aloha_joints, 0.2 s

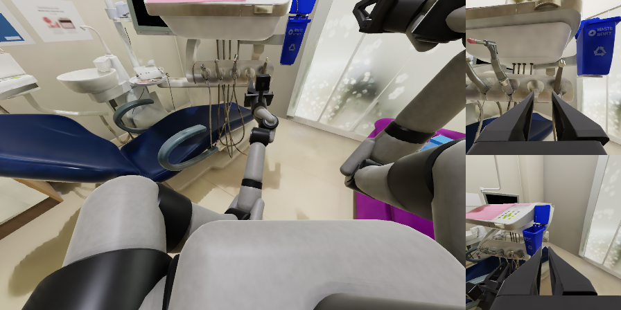R joints -32 16 38 -143 53 82 0, 533 -249 1040, 97 25 8, 25 -97 0, 11. L joints 11 -30 -30 -107 -37 -1 14, 624 -36 852, 87 3 49, 1 -100 5, 31. Torso joints 280. Base. Camera 65 59 1017, 70 -1 -72, -1 -100 0
[0.196, -0.525, -0.530, -1.865, -0.640, -0.023, 0.237, 0.35, -0.552, 0.278, 0.659, -2.488, 0.933, 1.425, 0.007, 0.12, 0.280, 0.000, 0.000, 0.000]

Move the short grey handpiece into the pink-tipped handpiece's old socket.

[0.169, -0.547, -0.532, -1.792, -0.645, -0.081, 0.268, 0.36, -0.552, 0.278, 0.659, -2.488, 0.933, 1.425, 0.007, 0.13, 0.280, 0.000, 0.000, -0.001]
